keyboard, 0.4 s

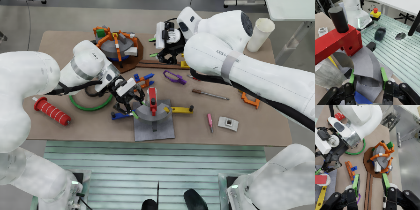R -5 709 566, -72 63 28, -8 -48 88, 44. L -54 924 415, 66 50 -56, -65 0 -76, 51. Camera 1036, 1 90 44, 100 -1 0

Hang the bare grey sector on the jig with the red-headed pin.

L> w5 x40
